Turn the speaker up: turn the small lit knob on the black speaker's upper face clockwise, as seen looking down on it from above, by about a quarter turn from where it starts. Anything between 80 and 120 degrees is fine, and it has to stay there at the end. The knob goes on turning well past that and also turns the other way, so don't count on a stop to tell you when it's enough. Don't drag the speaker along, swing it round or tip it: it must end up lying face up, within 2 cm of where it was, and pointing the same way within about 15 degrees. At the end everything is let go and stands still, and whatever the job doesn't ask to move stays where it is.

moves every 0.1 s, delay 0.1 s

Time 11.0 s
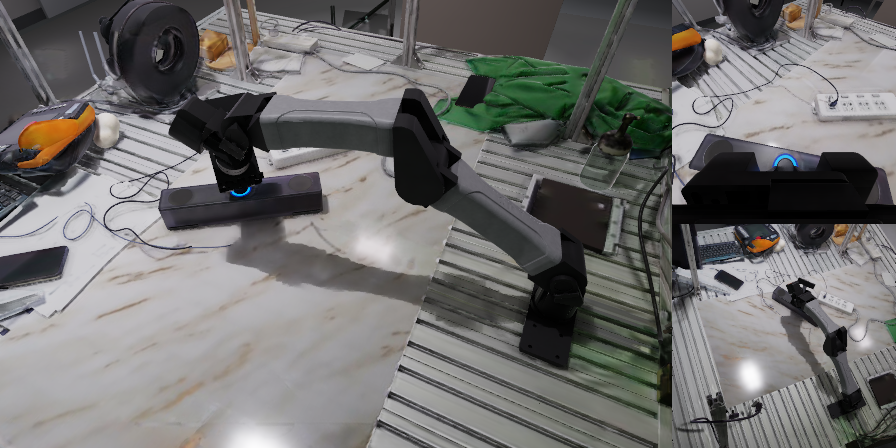C547 R450643410476568569595500532023

R503501501
R502501501
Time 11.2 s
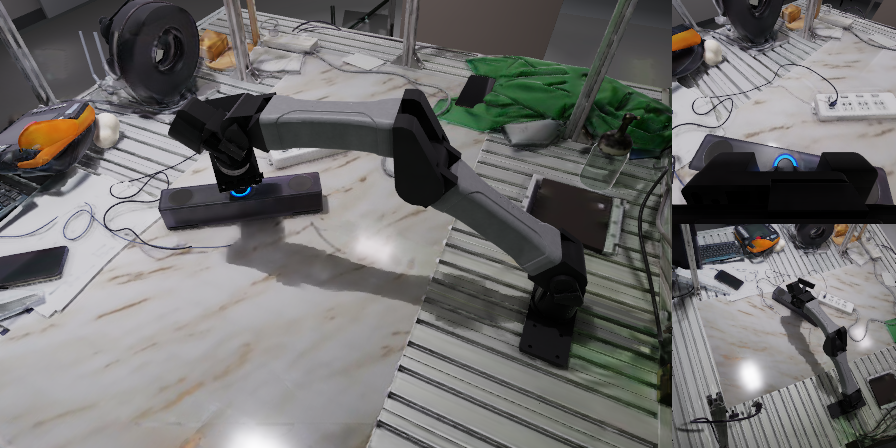C547 R450643410477568570595500532023

R503501501
R502501501
R502501501500500499540
R502500501500500499540
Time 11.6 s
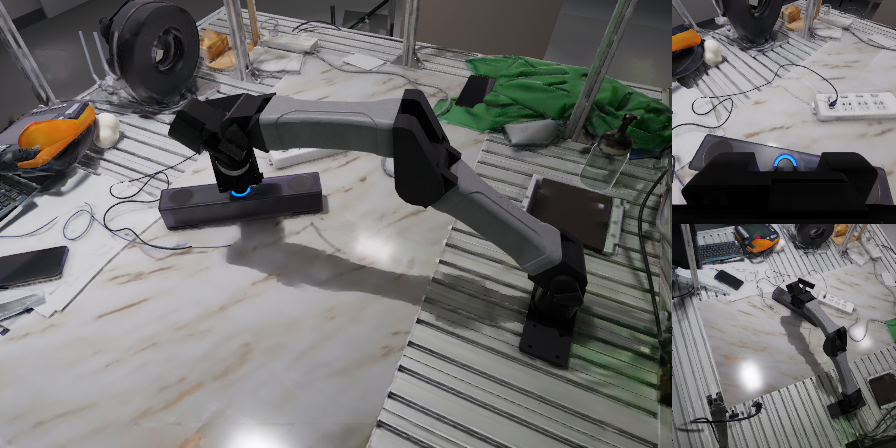C547 R450643411477567570595499532033

R501496500499500499537
R499492498498499500515
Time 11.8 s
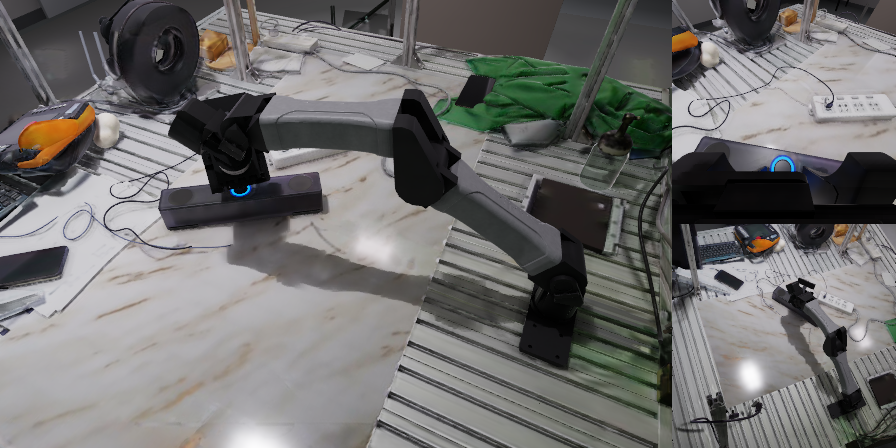C547 R452643411480567571595496531069

R497483488498499503500
R498476477499498505500
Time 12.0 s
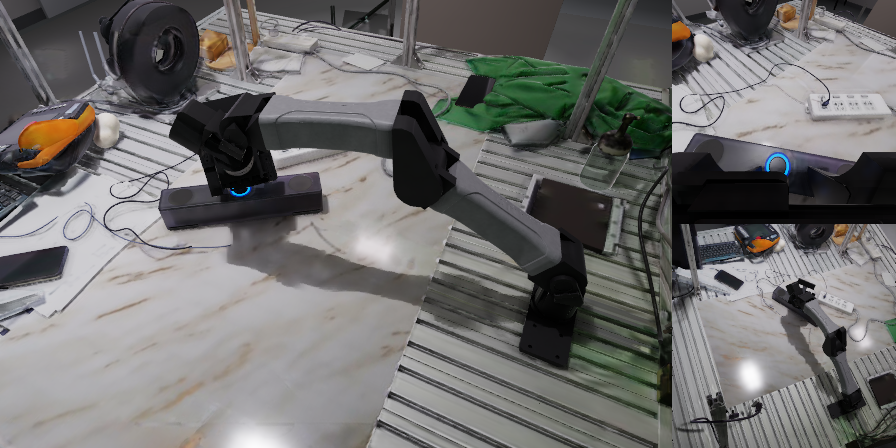C547 R453643411482568571595494530069

R500469468499498505500
R501460461498498507500
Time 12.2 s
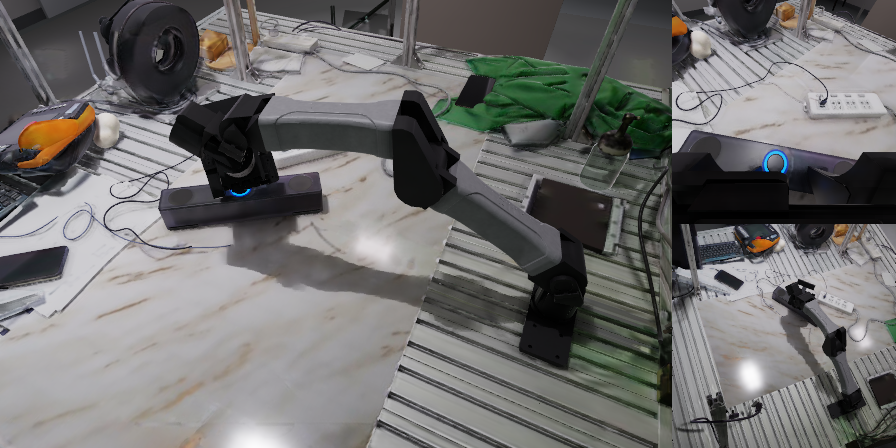C547 R455643408484568571595491531069

R498460469498499509500
R496464483498500510500
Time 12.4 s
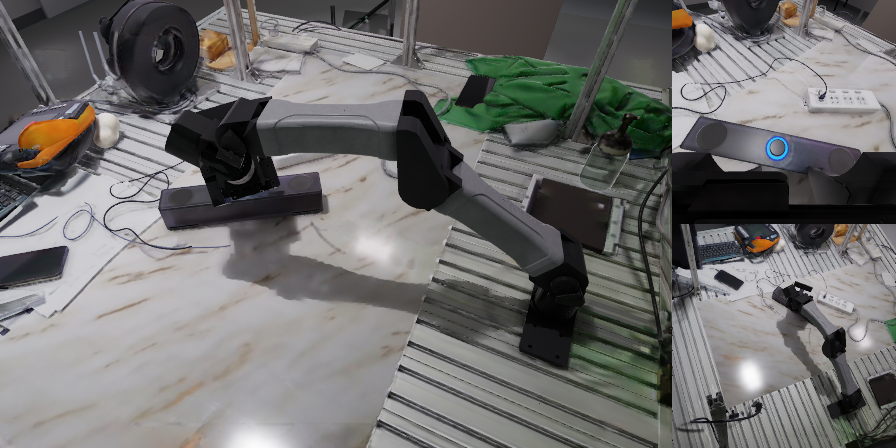C547 R455640402482568571594490533069

R496471493498501509500
R497478496498501507500
